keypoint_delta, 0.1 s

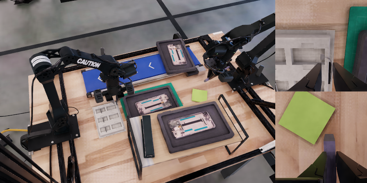R 355 799 688, -24 97 -7, -32 -1 95, 9. L -107 841 572, 0 100 -1, 95 1 30, 11. Camera 894, 0 80 60, 100 0 0

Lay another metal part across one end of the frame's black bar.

R500500500497500509503500491 L534489510490500498510500504
